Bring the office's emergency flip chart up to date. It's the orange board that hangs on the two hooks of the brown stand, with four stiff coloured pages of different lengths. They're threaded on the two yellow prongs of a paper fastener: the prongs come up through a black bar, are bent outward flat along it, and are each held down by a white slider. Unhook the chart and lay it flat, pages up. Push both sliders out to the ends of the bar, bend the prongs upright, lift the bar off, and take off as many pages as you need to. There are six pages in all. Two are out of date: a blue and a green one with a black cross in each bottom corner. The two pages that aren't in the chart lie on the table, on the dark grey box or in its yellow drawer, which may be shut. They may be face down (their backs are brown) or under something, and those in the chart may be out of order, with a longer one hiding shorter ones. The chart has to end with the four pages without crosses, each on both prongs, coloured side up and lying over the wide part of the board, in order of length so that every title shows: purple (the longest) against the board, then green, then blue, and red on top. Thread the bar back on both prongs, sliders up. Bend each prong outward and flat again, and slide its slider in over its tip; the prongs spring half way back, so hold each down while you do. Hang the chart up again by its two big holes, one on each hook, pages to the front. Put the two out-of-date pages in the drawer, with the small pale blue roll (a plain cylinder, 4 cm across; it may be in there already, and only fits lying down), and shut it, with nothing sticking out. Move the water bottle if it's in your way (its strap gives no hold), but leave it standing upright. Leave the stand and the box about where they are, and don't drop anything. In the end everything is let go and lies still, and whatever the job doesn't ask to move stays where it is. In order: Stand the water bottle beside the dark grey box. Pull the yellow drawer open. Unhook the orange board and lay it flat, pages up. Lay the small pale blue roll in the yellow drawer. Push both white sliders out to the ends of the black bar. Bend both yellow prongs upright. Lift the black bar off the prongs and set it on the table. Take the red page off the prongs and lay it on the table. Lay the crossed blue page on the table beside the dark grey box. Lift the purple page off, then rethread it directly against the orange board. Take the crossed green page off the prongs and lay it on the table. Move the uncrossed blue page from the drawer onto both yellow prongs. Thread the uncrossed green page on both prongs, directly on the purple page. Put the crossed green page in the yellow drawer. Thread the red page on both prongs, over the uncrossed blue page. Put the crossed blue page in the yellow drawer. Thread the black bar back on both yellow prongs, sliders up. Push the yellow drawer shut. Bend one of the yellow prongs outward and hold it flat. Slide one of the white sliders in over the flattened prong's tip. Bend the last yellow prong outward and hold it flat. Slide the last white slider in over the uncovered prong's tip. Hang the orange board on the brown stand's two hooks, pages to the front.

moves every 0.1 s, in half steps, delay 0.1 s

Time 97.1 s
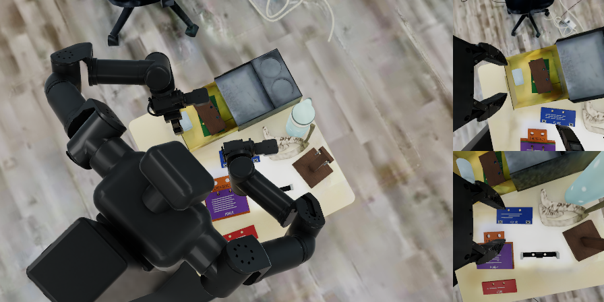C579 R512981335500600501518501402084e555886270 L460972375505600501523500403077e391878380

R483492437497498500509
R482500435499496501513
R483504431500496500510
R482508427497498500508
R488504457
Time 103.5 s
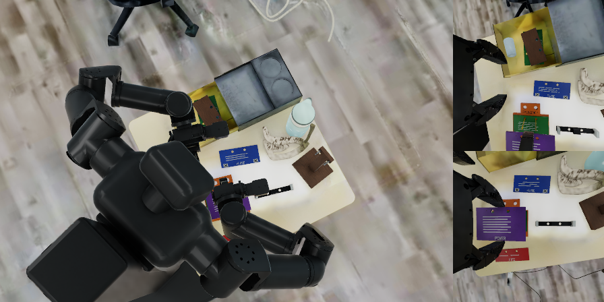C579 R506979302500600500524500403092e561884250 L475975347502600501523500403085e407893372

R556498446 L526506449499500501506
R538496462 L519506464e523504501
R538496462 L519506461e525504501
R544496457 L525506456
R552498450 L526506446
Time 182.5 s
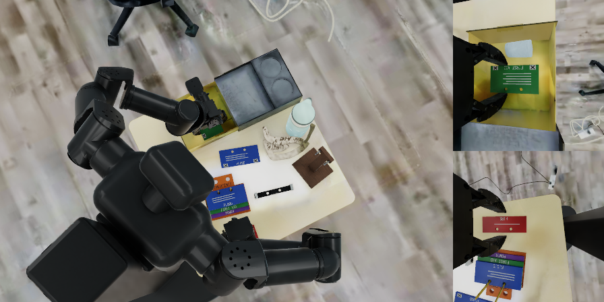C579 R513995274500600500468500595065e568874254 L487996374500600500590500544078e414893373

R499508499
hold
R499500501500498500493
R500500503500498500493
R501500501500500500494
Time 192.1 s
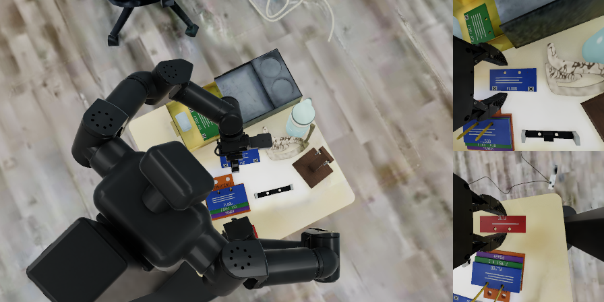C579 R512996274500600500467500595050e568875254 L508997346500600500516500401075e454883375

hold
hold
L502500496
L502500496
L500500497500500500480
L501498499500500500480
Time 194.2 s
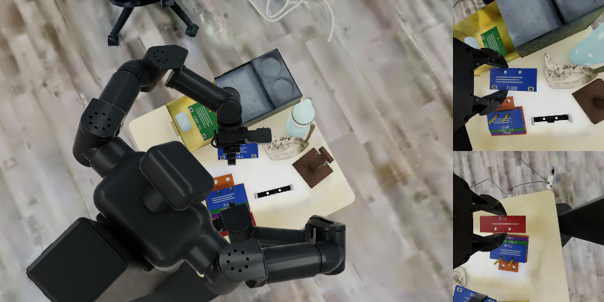C579 R509979286500600499470501596050e570869261 L506978349499600500506500400064e449875384

R482490554501502501490 L495472513499512499490
R480498561500504500490 L488474519500516500490
R480498570503504500490 L492474524501516499490
R479498566501504501490 L490480525501518499490
R480500570501504501490 L486484526500522500490
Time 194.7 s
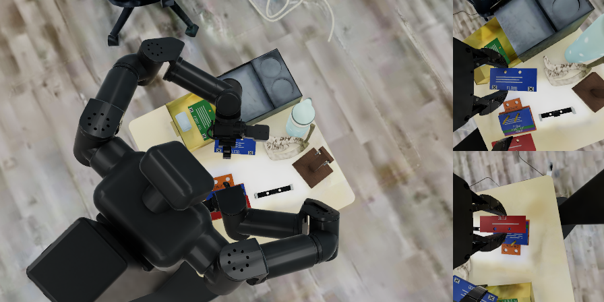C579 R505977302500600499474501597050e566872270 L503971353500600500491500400064e447871388

R478500574503504500490 L486486529500522500490
R485500543 L483490535501526499490
R491498514 L477496540501532499490
L474498540501532501490
L476496539501532501490
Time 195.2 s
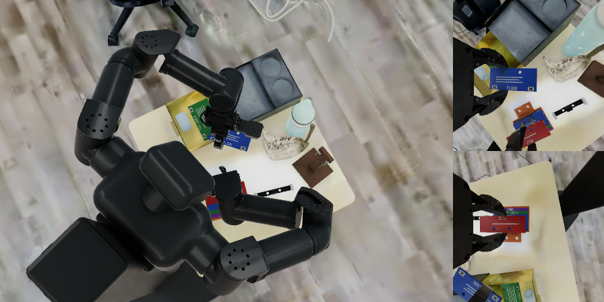C579 R502977311500600501476500597050e563874275 L499970361500600499469499405064e444866391

L476496539501532499490
L474496540503532500490
L474498537501532501490e489450521
L476498539500532500490
L471498545503534500490
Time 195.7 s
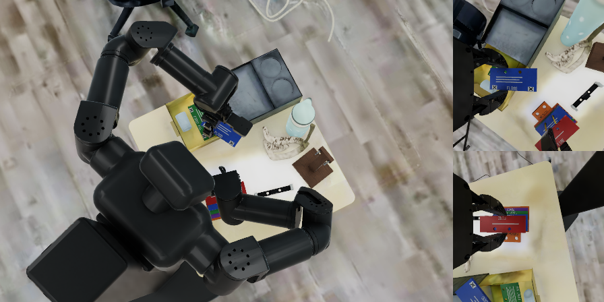C579 R502977311500600500476500597050e563874275 L494970370500600499443499418064e441857396

L468500545501536501490
L468504545501536501490
L467508550501536501490
L470516541501530501490
L473520536501524501490
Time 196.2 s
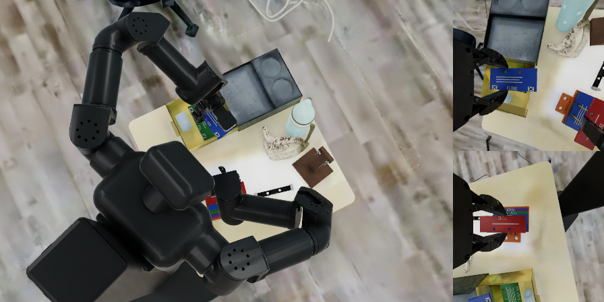C579 R502977311500600500476500597050e563874275 L488971381500600499419500441064e436847399

L484514521501514501490
L488514516501508501490e490508501
L495518513500508500490e492512500
L490520509500506500490
L491516508500506500490
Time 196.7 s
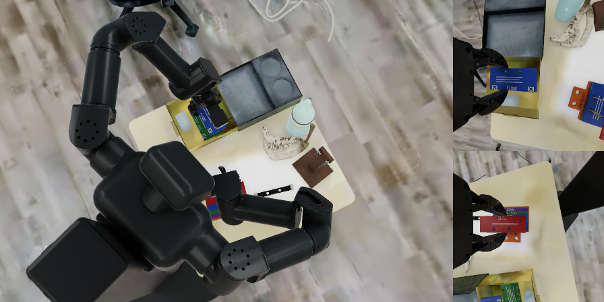C579 R502977311500600500476500597050e563874275 L485975386500600500413500451064e435846399

L493512507
L493510507500504500490
L494510505
L494512505500504503490
L494510505500504503490
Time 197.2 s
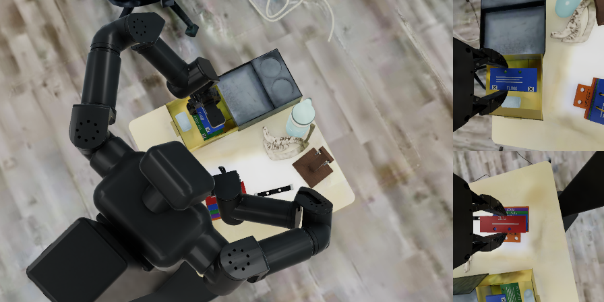C579 R502977311500600500476500597050e563874275 L484978387500600500411500455064e434847399

L496506504
L496504501
hold
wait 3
R501506501
R501512501499502501490
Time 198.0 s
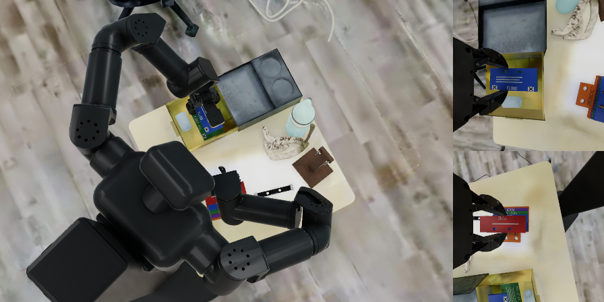C579 R502977311500600500476500597050e563874275 L483979388499600500410499456064e435848399

R503512503
R503512503
R504516502
R503516500
R501514501
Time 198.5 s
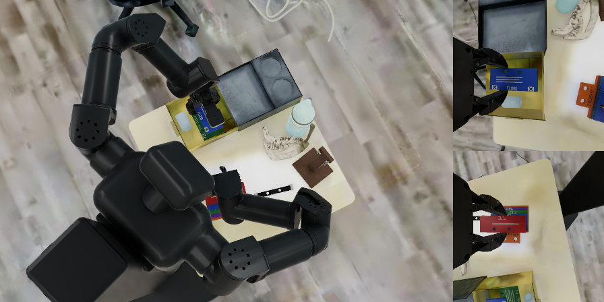C579 R502980311500600500477500597050e562875275 L483979388499600500410499456064e435848399

R500516500
R500516500
R501516499
R500516500
R501514499
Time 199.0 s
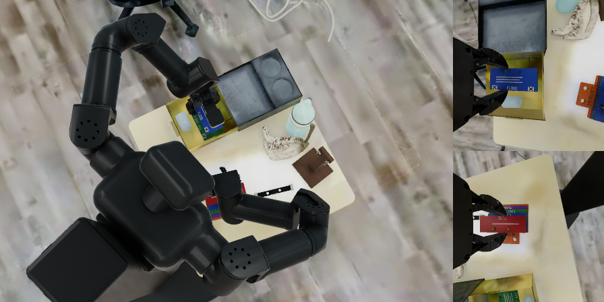C579 R502984311500600500477500597050e561877274 L483979388499600500410499456064e435848399

R500514500
R501514501
R501516499
R501516499
R500512500
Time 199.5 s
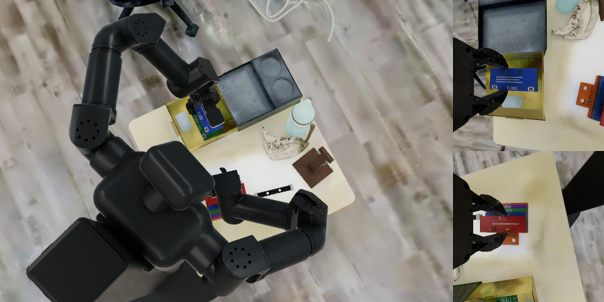C579 R502987311500600500477500597050e560878274 L483979388499600500410499456064e435848399

R500512500
R501516501
R503518500
R501516499
R500512500
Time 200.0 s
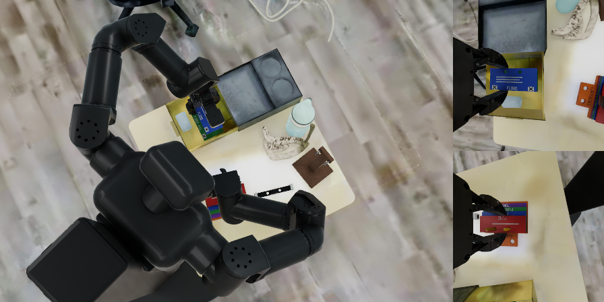C579 R502990311500600500477500597050e559880274 L483979388499600500410499456064e435848399

R500506500
hold
R500500500
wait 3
R500500500500500500514 L500528500501502499490
R500500500500500500512 L501556501
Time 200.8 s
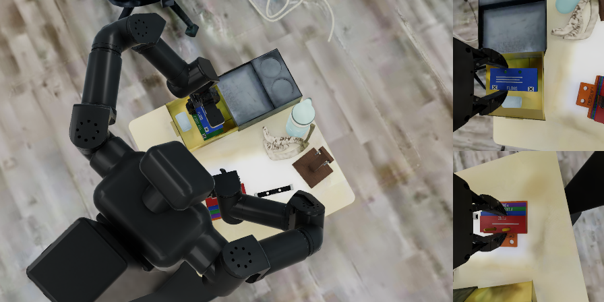C579 R502991311500600500477500597050e559880274 L483980388500600500410500456064e435849399

R500470500500500500510 L496566496
R500440500 L499560499
R504444504 L500544500
R528454507501500499494 L500520500
R549452506501500499494 L501504499
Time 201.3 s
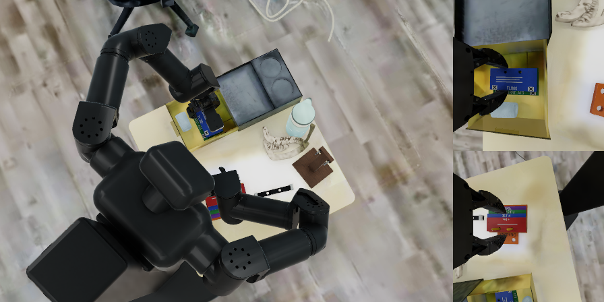C579 R502982311499600499476501597060e562876274 L482993388500600500410500457064e439858396

R546462509501502499495 L504500499e492506500
R552476509500502500487
R565482506500500500488
R577482510501502499492
R577490510501502499483
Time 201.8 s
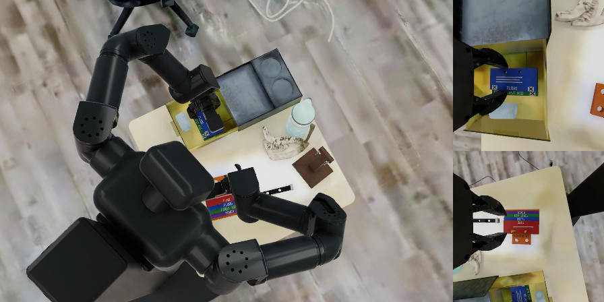C579 R515974311499600499476501597046e570866268 L483994388500600500410500457064e438859396

R582498512503502497485
R575500510503502497489
R568518506
R565534506
R562538503
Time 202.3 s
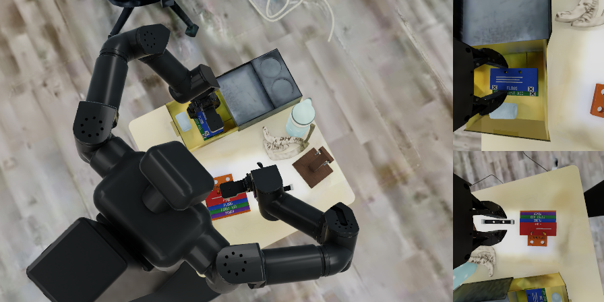C579 R531976314499600501476499597031e574860261 L483994388500600500410500457064e438859396

R540522502
R527522500
R524528500
R527528500
R521522500
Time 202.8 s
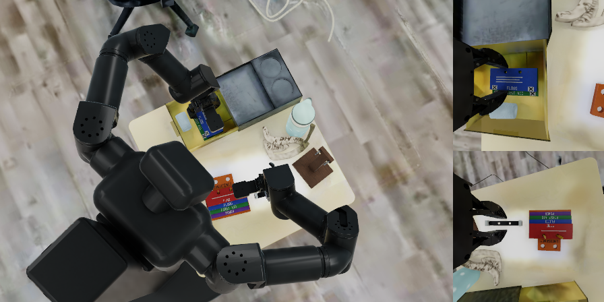C579 R540983315500600500476499597030e574861261 L483994388500600500410500457064e438859396

R516518499
R513516499
R510512499
R510510499
R508510500
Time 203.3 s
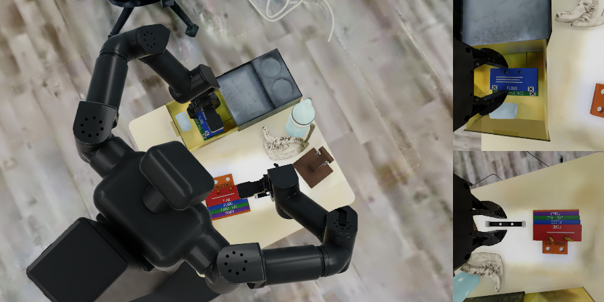C579 R543987315500600500477500597030e574862261 L483994388500600500410500457064e438859396

R508510500
R508508500e497510494
R506506500e497510494
R504504499
R504502499
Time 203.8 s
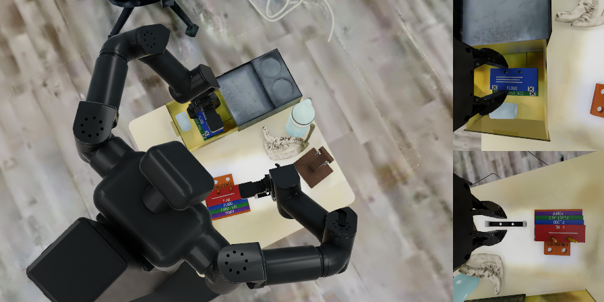C579 R544988315500600500476500597030e573863261 L483994388500600500410500457064e438859396

R504500499
R504500499
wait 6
R501510501
R501518501
R499520501
R497516500
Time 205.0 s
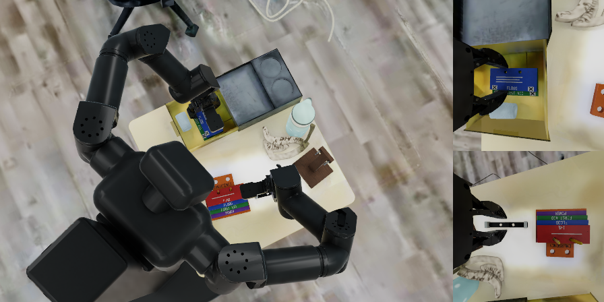C579 R546990315500600500477500597030e573864261 L483994388500600500410500457064e438859396

R497514500
R496514501
R496516501
R496516501
R497510500
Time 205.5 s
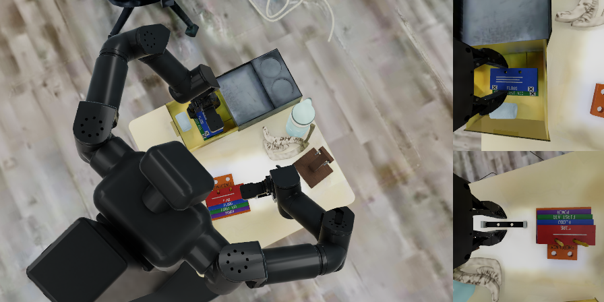C579 R546994315500600500477500597030e571866262 L483994388500600500410500457064e438859396

R496502498
R496500501500500500493
R496500501500500500493
R497500500500500500494
hold
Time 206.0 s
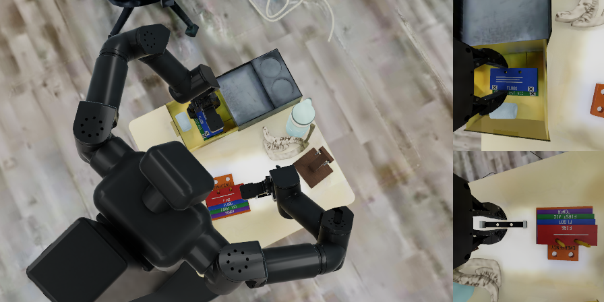C579 R546995315500600500477500597024e571867262 L483994388500600500410500457064e438859396

R496500498
hold
hold
R497502500499500501484
R497502500499500501484
R499500501500500500489
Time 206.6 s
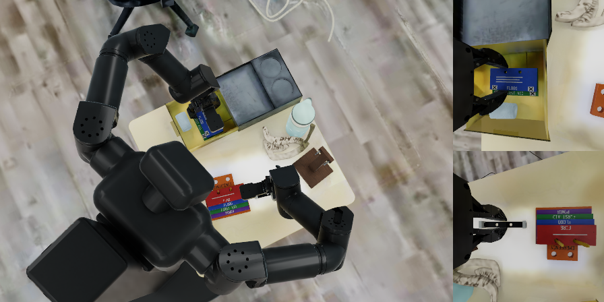C579 R545995315500600500477500597016e571867262 L483994388500600500410500457064e438859396

R499500501500500500492
R499500501500500500492
R499500501500498500492
hold
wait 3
R499486501500502500490 L500500500500500500514
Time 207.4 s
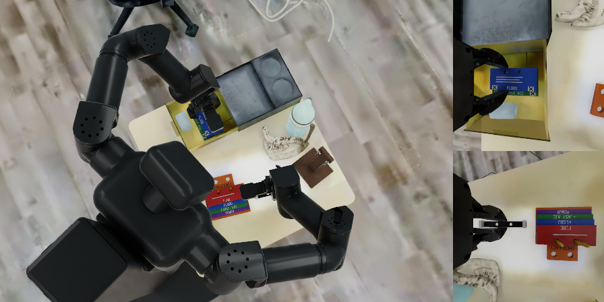C579 R545995315500600500477500597016e571867262 L483994388500600500410500457064e438858396

R499472501 L500500500500500500513
R498470504501512501490 L500470500500500500510
R500476508504520502490 L500442500
R497478508506528503490 L504432502499498499500
R493480510505536506490 L500436500
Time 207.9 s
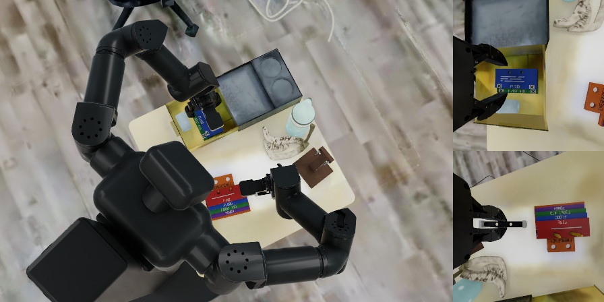C579 R545990315499600501487499599016e572865260 L483987388500600500410500457075e435854398

R492482512505538506490 L490448495497488497500
R492482512507538505490 L486458491494478497500e451486509
R491484511507534505490 L485472487494478497500
R491486508505532506490 L489484485496478496500
R494486511504532504490 L484492482496476496500
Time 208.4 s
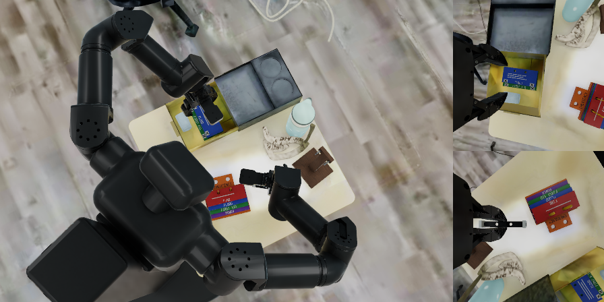C579 R543986318496600507519494598016e572868254 L480976386502600497417500444075e426849400

R495486510506532503490 L479492484495472494500
R494486511507530505490e490522477 L475494479492468494500
R494488508505532506490 L473496479493464493500
R493488510505534506490 L473498479493462493500
R491486511507534505490 L471500478493464493500
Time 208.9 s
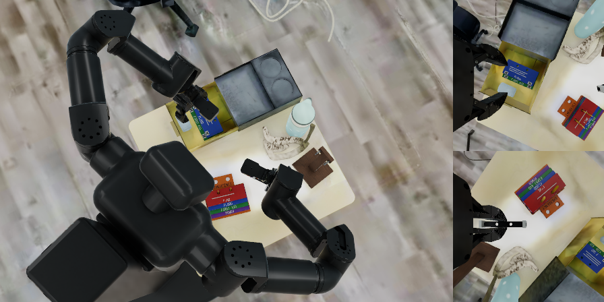C579 R542983320495599512547492588016e570872249 L474974382510599494437502422075e414851399

R493486510507534505490 L475500479495468494500e445520485
R493486510505534506490 L475502479495470494500e448518485
R494488511505534506490 L478502479495470491500
R491488514505532506490 L477502481496470493500
R485488514505532509490 L478500482496470493500
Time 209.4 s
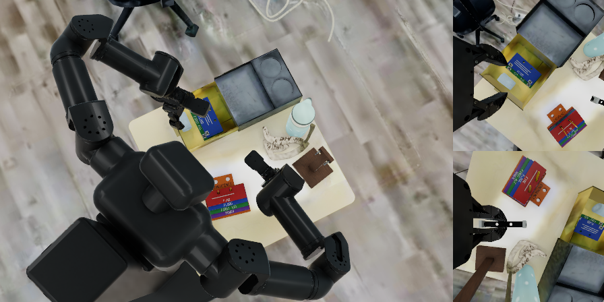C579 R541980322496598518572490569016e566879245 L468974378518598495463502407075e401854396

R487488515505532509490 L480500481496470493500
R490490512507532507490 L475500482496470493500
R488490514507530507490 L477500481496470493500
R485492511505530509490 L474502480499468493500
R485492514507530510490 L473502479500466492500
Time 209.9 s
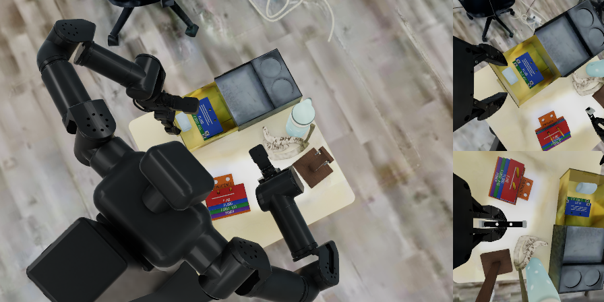C579 R538977325496597525590493544016e557888241 L462974374527596500493502400075e390854391

R485494514507530510490 L468506477498464491500
R488494511505530509490 L466508474498462491500
R485494511507528510490 L467514476498466491500
R484496512507528510490e462526486 L469518475497470494500
R485498511507528510490e461524487 L472522482499474496500
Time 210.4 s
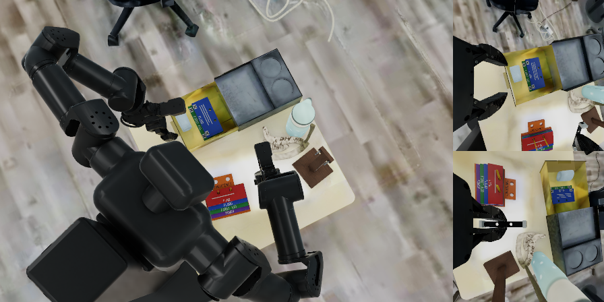C579 R534976328495595531598499519016e546897237 L456975370534594510525501403075e382854387

R490498512507528510490 L477526483499478496500
R487498509507528510490 L474540483500476497500
R484498509507528513490 L474552480502474496500
R480500510508530514490e452520487 L478536482499484499500e499528487
R480500513508532514490e451518485 L485516489e493512490
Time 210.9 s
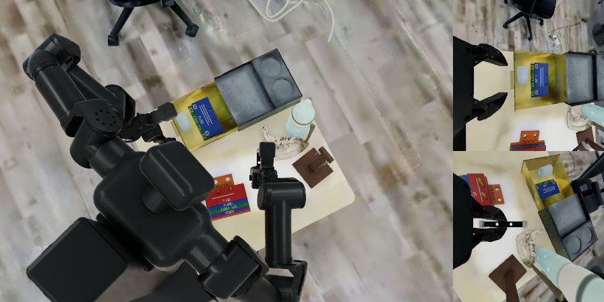C579 R530975332494592539599509494016e533903234 L451984366535592517543500410075e382859385

R481502509507534513490
R480500510507534513490
R476500506505532514490
R477500505504532513490e450508489
R479500503502530511490e459504488
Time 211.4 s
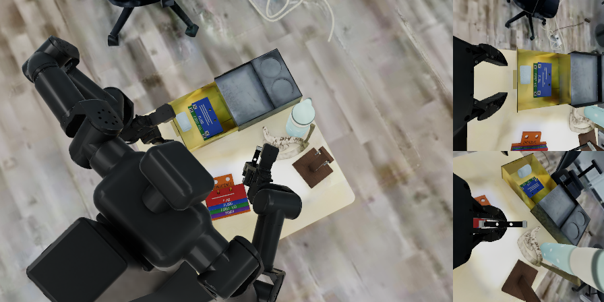C579 R525975335496589545593519469016e519907232 L451984366535592517544500410075e381860384

R482502498500528511490
R479500498500528511490
R478500496500528511490e461502490
R476500495497528511490e472498487
R479504489494526508490
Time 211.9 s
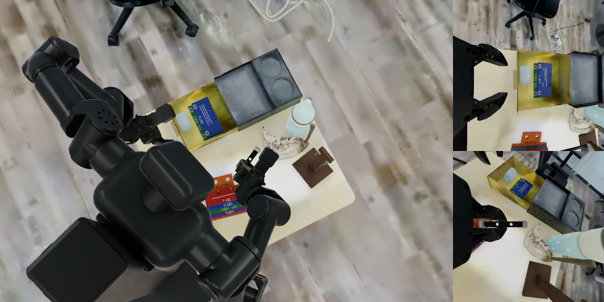C579 R520975335499589545580528447016e507908231 L451984366535592517544500410075e381860384

R475502488493522510490
R477500486493522510490e473498495
R478500485493524510490e481496491
R474504478487524509490
R466502474484528512490
